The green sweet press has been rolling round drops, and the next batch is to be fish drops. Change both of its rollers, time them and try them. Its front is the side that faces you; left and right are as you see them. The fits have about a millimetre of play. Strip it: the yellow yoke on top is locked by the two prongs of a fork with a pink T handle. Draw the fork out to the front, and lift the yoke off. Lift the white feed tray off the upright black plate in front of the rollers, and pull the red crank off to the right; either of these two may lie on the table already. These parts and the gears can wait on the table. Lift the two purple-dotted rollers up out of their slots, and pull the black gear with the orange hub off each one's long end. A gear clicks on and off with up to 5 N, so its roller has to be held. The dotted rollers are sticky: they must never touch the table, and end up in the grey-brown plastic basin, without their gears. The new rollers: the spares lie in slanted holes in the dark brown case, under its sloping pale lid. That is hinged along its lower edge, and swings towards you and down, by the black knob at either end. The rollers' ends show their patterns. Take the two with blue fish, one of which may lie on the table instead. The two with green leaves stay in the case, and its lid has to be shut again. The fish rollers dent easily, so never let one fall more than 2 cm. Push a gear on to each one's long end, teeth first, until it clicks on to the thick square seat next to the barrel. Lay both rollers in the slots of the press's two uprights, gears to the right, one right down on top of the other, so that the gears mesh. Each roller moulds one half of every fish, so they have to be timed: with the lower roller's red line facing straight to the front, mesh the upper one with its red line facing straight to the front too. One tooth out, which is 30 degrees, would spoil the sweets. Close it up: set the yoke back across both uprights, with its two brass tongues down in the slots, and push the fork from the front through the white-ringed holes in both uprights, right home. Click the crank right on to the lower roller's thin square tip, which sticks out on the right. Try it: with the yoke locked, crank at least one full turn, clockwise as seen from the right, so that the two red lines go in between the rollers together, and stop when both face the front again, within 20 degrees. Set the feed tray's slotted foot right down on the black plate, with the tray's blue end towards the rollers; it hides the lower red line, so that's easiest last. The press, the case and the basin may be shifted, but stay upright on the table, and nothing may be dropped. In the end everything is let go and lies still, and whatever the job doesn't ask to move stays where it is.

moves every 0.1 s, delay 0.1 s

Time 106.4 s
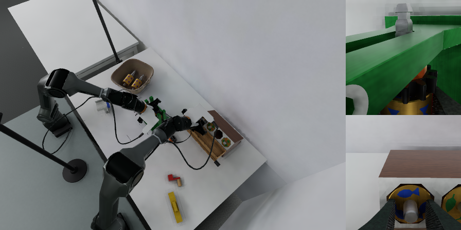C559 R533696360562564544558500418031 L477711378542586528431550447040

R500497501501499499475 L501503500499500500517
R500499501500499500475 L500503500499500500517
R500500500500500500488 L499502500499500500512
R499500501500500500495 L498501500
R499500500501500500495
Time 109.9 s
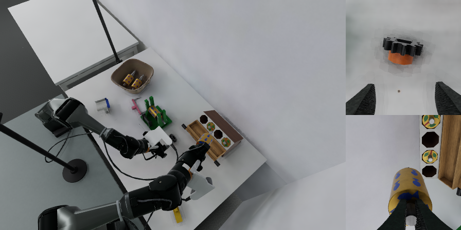C559 R521647308551550570445582481012 L486713339550577539562499422056

R501493503513502505490 L501491503503499498500
R501501507508499505490 L500493503
R502503507507499505490 L499496502
R502503507506499505490 L499498502
R502503507506499505490 L499498501
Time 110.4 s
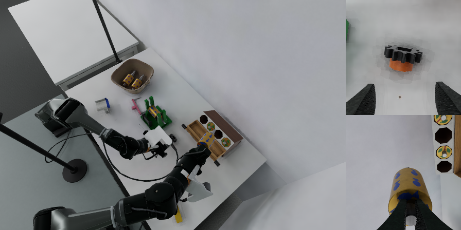C559 R521644307553546572445582488012 L486711340551575541562500422056

R502503507505499505490
R502504506504499504490
R501503504502499503490
R500501502
hold
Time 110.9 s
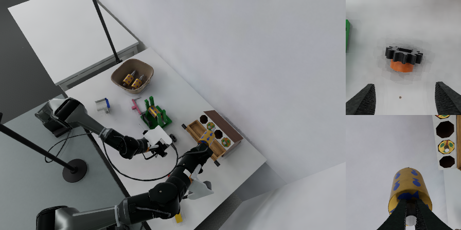C559 R521645309550545574442581491012 L486710340551575541563500422056

hold
hold
hold
L501506503502506499500
L503512506503511497500
L506516509504515495500
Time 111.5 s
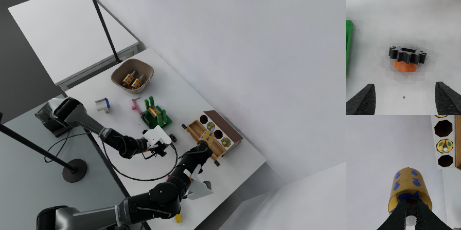C559 R521646309550545574441580491012 L485711341553574541560502420056

L510518509503518493500
L513519511502514495500
L515520512501511496500
L517520511500506498500
L517524511
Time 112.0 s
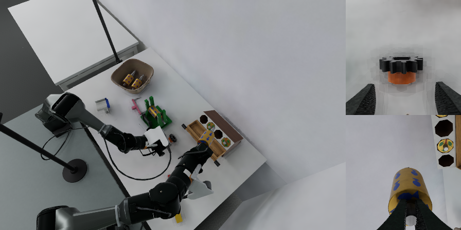C559 R521645309550545574441581491012 L491717344567568531542500409056

L511522508
L507514505
L504506502
L503503502
L503504502
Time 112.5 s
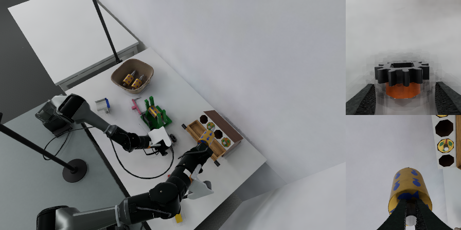C559 R521645309550545574441581491012 L493721346566568531542501409056

L502504502
L502504502
L501503502
L500502501
hold
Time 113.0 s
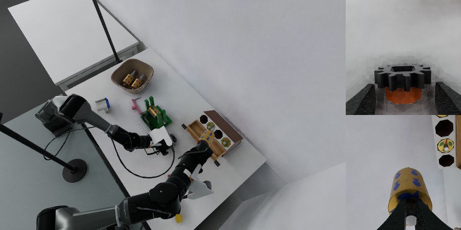C559 R521645309550545574441581491012 L494722346566568531542501409056

hold
hold
L499500499500500500462
L500500499500500500462
L500500500500500500477
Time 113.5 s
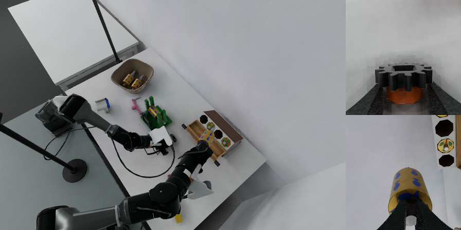C559 R521645309550545574441581491012 L493722346566569531543500410027

L500500500500500500492
L500500499500500500492
L500500500500500500492
L499484500
L499468500
L490455499500502501490
L481445499501504501490
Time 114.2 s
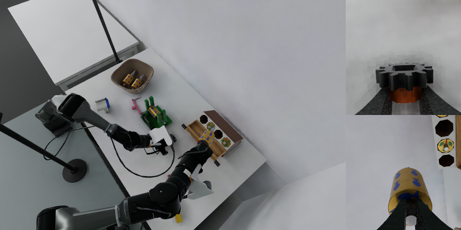C559 R521645309550545574441581491012 L493719346565570530542501409027

L465446501503509503490
L452452503504513505490
L448461507504518504490
L450466509504523502490
L462472513504528498490
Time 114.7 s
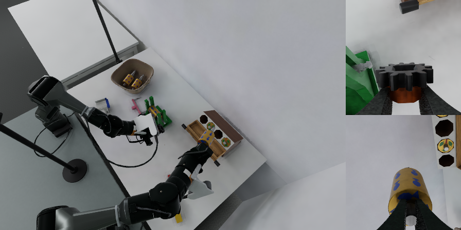C559 R521645309550545574441581491012 L475695349567571522525507403027

L471476519504530494490
R487500510500495501490 L484481520505530490490
R473501519500490501490 L491483518505529486490
R453501534499483502490 L498484515506528484490
R438501544499477501490 L501483513507528482490
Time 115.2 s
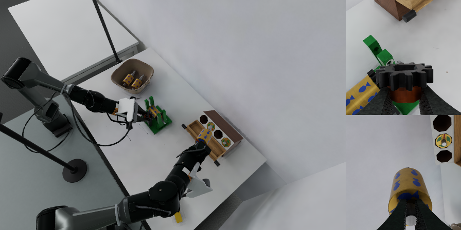C559 R516645313544545578441580487012 L468685362579561502490516402027

R429502548499474500490 L502482513508527480490
R427504548498474499490 L501480513508525478490
R427503547498475498490 L499476516509523476490
R427503546499475498490 L498472518510522474490
R430502543500477498490 L494468521514520472490
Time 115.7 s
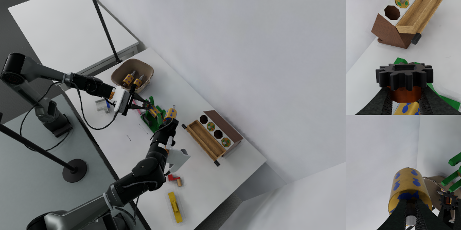C559 R487645335513547587451580465012 L467678373590540484466541415027

R433501542501479499490 L491466523518519470490
R446501535502483499490 L490469522523514471490
R458501530502487500490 L491471521527509473490
R478499519502494500490 L494479513523503480490
R491498511 L497483506519499486490
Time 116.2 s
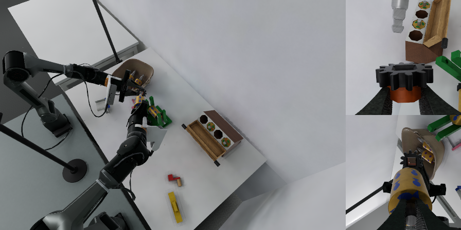C559 R465647348491547588462580454012 L463668384595521477470581450027

R499497505 L500486502507498490490
R501497503 L503489502498498493490
R500497503 L504493500491499495490
R500497503 L504494499489499495490
R500498502 L504493499489499495490
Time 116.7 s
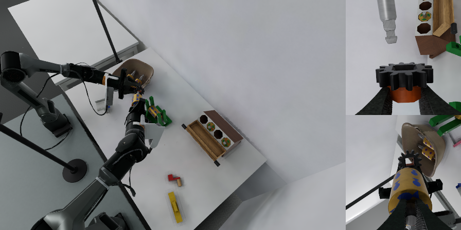C559 R465646349491546588462580454012 L462666384596519480474589463027

R500499501 L504493499489499495490
L504494498490499496490
L503495498492500497490
L502498499494500498490
L501499500497500499490
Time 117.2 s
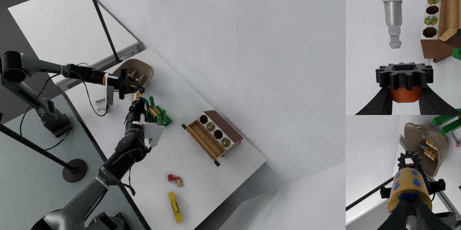C559 R465646350492545589462581455012 L463665384597515479477587456027

hold
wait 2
L498495497500500499490
L496490494501499498490
L497488489
L498486487
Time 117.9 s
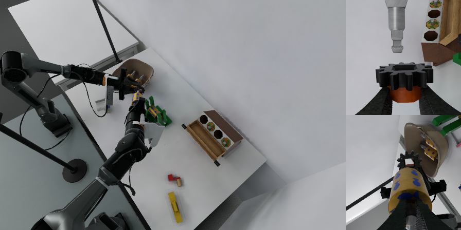C559 R465646350492545589462581455012 L463664383597513479478586454027

L500486483
L501486480
L501486479
L502486481
L502485480503499499490
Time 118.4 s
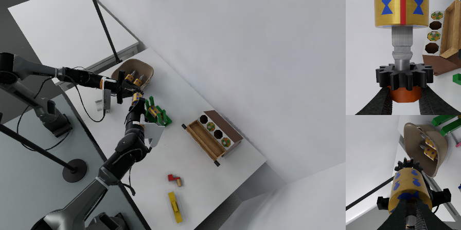C559 R465646350492545589462581455012 L463660375597513480479585452027

L503484480504500499490
L503484479504500499490
L502483478504501499490
L501486483504500496490
L501486484505500492490
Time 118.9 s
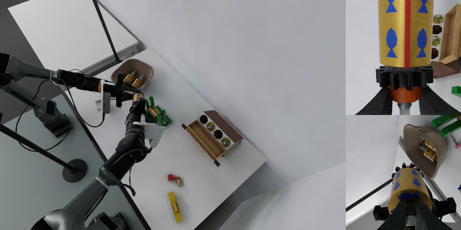C559 R466646349492545589461581455012 L464657370598515484479585451027

R499498501 L500487485504505497490
L499488485503509504490
L499489487503508503490
L499489487504506499490
R499499500500498497490 L498492494504504495490
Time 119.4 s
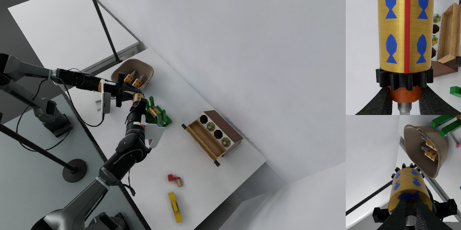C559 R466646349493545589459580456012 L464656369597518483476584452027

R499499500500498497490 L497496500504503493490
L497497499503503494490
L499498498503502496490
R502501499 L500498498503502499490
R502502499 L500499498503502499490
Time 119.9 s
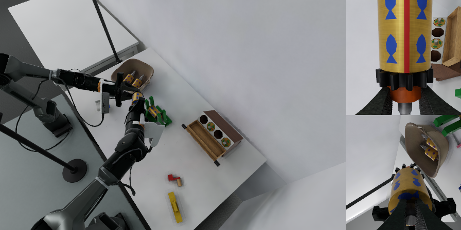C559 R465645350492545589463582456012 L464655369597512482480586453027

R501502500
L500499499503501499490
hold
hold
hold
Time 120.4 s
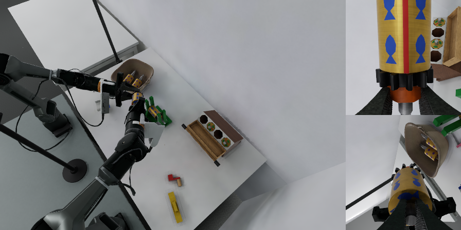C559 R465645350492545589463581455012 L464655369597512481480587454027

hold
hold
hold
L500499499500501500540
L500499499500501500540
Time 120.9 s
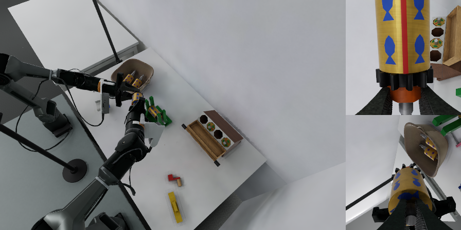C559 R465646350492545589462581455012 L463655369597512481480587455038

L500499500499500500528
L501500502499499501508
L501500502
L501500502
L501501503
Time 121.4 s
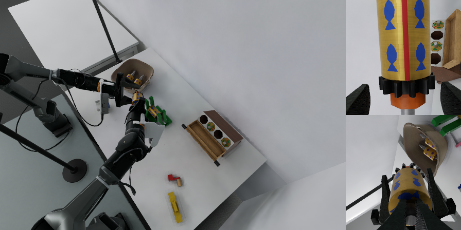C559 R465646350491546589462581455012 L463655368597512479480587455066

L485500506
L469499508
L458499508
L456498507
R504491506503504507490 L473496503491499501500
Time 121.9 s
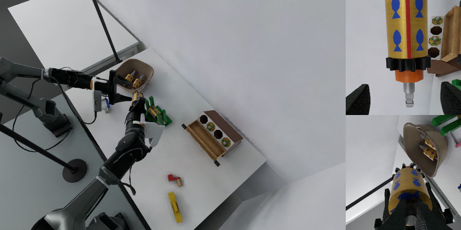C559 R465646350491546589462581455012 L453653372597512481480587455066

R509482513506508513490 L489495500482497501500
R516469523511512523490 L501494501470494502500
R523460531514516530490 L506492502462493502500
R526456534516517535490 L508491504456492503500
R527455534516516537490 L509489505455491503500
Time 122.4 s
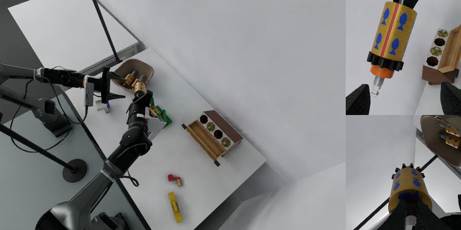C559 R471636359494532595434570472012 L451649372598507484483564425066

R521461528514512531490 L511489505454492503500
R515467522512509526490 L511489504454493502500
R507478512508505516490 L511489504454494501500
R502485504505502508490 L511490503455495501500
R499490500503501502490 L511489503455496501500
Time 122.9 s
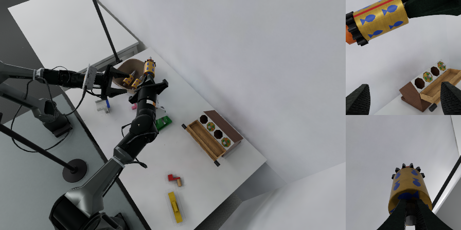C559 R478627368500519598413548491012 L455643374600502493493505400066

R498491499 L511489501456497500500
R498491498 L511489500456498499500
R498491498 L511489500457498499500
R498492498 L510488500457499498500
R498493498 L510487499458499498500
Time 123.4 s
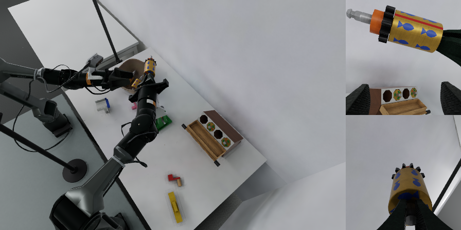C559 R478627368500518598412548491012 L459638375600500499499448414066

R498495498 L510487499458500497500
R498496498 L510487498459500496500
R498496498 L510486498459500496500
R499498499 L509486498459500495500
L509485498460501495500
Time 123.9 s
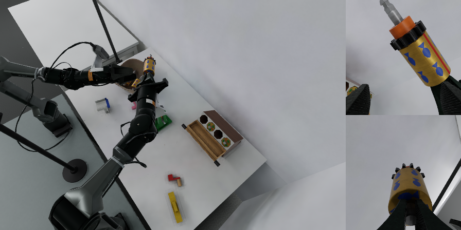C559 R478625367500516599413548492012 L463633376600498504500405470066

L508486498461501495500
L507488498468501496500
L506489497476501496500
L504493497488501497500
L502495496497501498500
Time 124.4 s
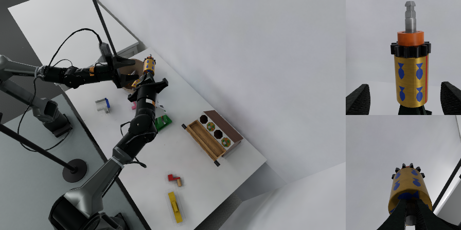C559 R478625367500516599413548492012 L465629376600497508496402519066

L501497496503501499500
L501497495505501499500
L501497495506502499500
L501497495506502499500
L501497496505501499500
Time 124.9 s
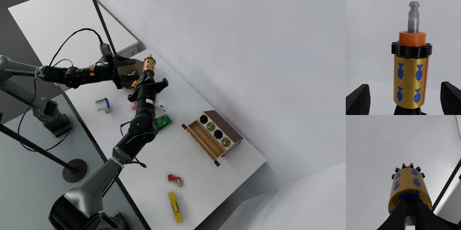C559 R478625367500516599413548492012 L465629376600497507496402521066

L501497498504500499500
L500497499
L500497500
L500497501
L500498501
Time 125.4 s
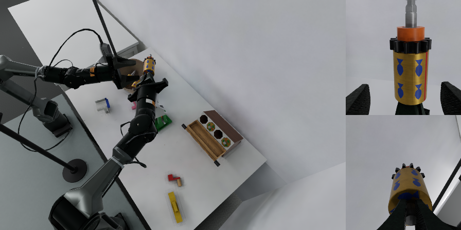C559 R478625367500516599413548492012 L466628375600496506496401516066

hold
hold
hold
hold
L509499501
L518498502500500499500
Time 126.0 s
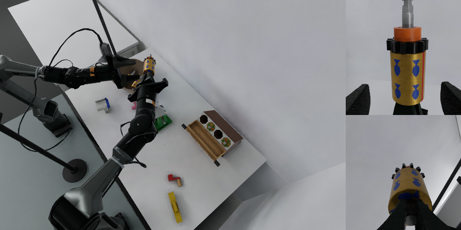C559 R478625367500516599413548492012 L466628375600496506495401516066

L524496503
L526496504500500498500
L525494505
L525493506500500497500
L515493505
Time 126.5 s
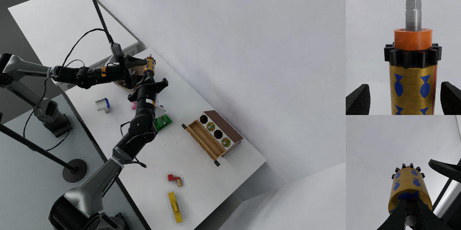C559 R478625367500516599413548492012 L478628375600495506494402516066

L505494504
L499493503
L497492503
L497492503
L497493504
L497493503500500499463
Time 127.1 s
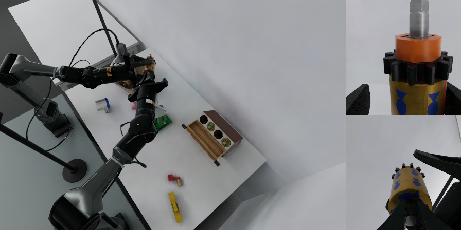C559 R478625367500516599413548492012 L480628375600494506493402516066

L497494502500500499463
L497495500500500499477
L498501499500500501490
L498501499500500501490
L498501499500500501490
R500500500500500500529
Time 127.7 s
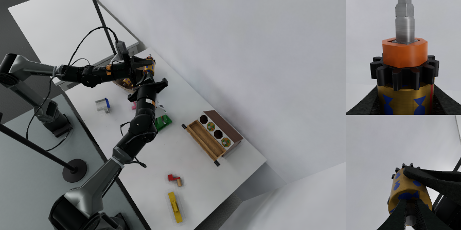C559 R477625367500516599413548492012 L480626376600493506492402516040

R500499500500500500529
R501500500500500500522
R501502500 L500496500
R501503500 L499494501
R501503500 L499494501
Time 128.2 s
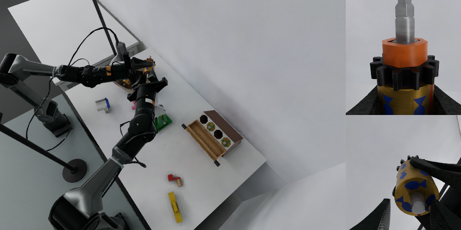C559 R477624367500516599413548492039 L480628376600495506494401516040

R501503500 L500494500
R501504489 L500495500
R501504477498500501500 L500496500
R500502470 L500496500
R499501468 L500496500
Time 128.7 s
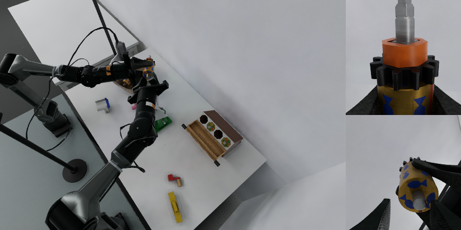C559 R478623362501515599413548494039 L480628376600495506494401516040

R509514473494501497500 L501500500507500502490
R519528477490503494500 L501504499515500506490
R534546476483506490500 L502515498525502514490
R543557473479508487500 L502526497533503520490
R548564469477508487500 L502534498538504524490
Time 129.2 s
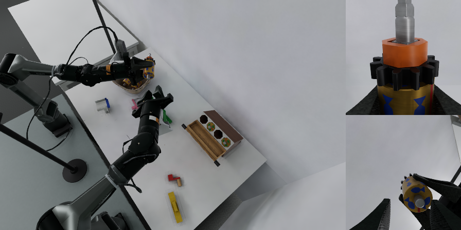C559 R486631350509527596417556491039 L480629375600502504502400495040

R550565467476508487500 L501536499540504524490
R550566466475507489500 L501536500540506524490
R551568465475507491500 L501537501540507524490
R552570464475506493495 L500539502539509524490
R552570463475506493495 L500542503539510525490
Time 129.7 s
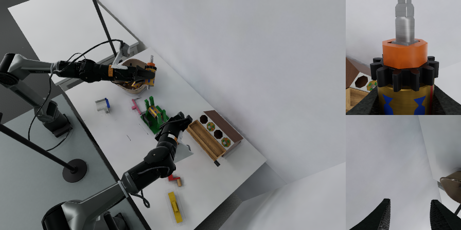C559 R506652335525552582426565481038 L479640375596527502524422442040

R551568462475505494500 L500542503538512525490
R552567460475505494500 L499542504537513525490
R553565458476505493500 L498541504537515524490
R554563458476504493500 L497540505537516524490
R553560458477502492500 L496539505536518525490
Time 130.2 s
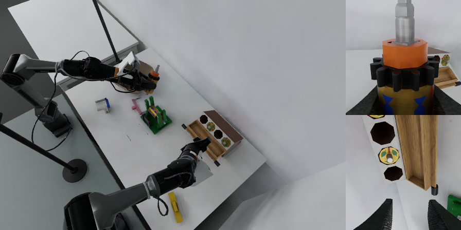C559 R524677319531573561428560465035 L479651376586551505523469408040

R553557458478501492500 L495539505536519525490
R545547464481500492500 L494539504535520525490
R538537470484500492500 L494538504534521525490
R524521481489500493500 L493537503533522526490
R515510488493500495500 L492536502532523527490
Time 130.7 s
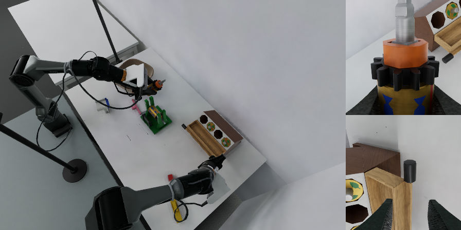C559 R538695307535583544430554453035 L479662378573568511496520402040

R510503493496500496500 L491536502531524527490
R508501494497500496500 L490536503530525527490
R507502494497500496500 L490535503529526527490
R506502494497500496500 L489534503528525528490
R505502495497500497500 L488530503523521525490
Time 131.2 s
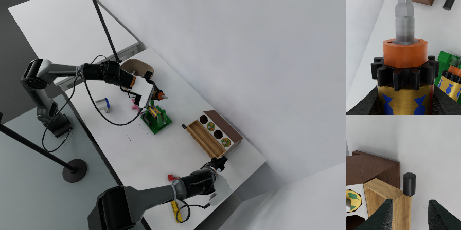C559 R540695306537583542432555452035 L480671378558579518453551428040

R503502497 L487527503519517522490
R501503498 L486519503511509516490
L486514503506503512490
L485510503503499509490
L485509503502498508490
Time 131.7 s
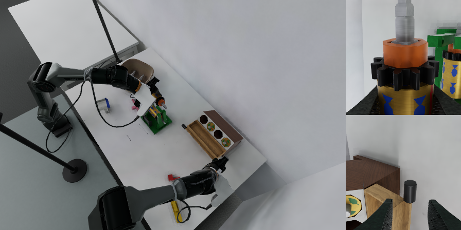C559 R541696305539583541433556451035 L480675378552583521436554446040

L485510503501498508490
L485510503501498508490
L487520502501498508490
L490529501501498506490
L493525501500499504490
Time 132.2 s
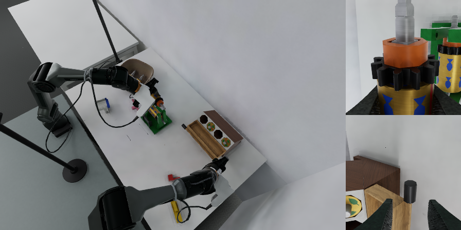C559 R541696305539583541433556451035 L478678379548585523434552446040

L497515501
L499506501
L499504501
L498504501
L498504501
